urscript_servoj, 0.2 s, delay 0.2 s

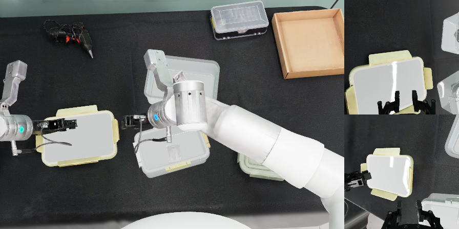R joints 65 17 -73 -81 139 33 -56, 462 99 130, 19 52 -84, 15 -86 -49, 26. L joints -73 64 90 -85 -124 45 11, 479 267 87, 31 -46 -83, 0 -87 48, 23. Camera 107 14 1055, 38 -1 -93, -4 -100 0
servoj([1.1409, 0.3017, -1.2774, -1.4159, 2.4245, 0.5683, -0.9719]) # right
rq_move(160) # right
servoj([-1.2660, 1.1240, 1.5696, -1.4897, -2.1623, 0.7853, 0.2004]) # left
rq_move(170) # left

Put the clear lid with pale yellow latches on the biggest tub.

servoj([1.0620, 0.1463, -1.2533, -1.0927, 2.2717, 0.6605, -0.7651]) # right
rq_move(136) # right
servoj([-1.2004, 1.2907, 1.5885, -1.4963, -2.0442, 0.6577, 0.0762]) # left
rq_move(132) # left
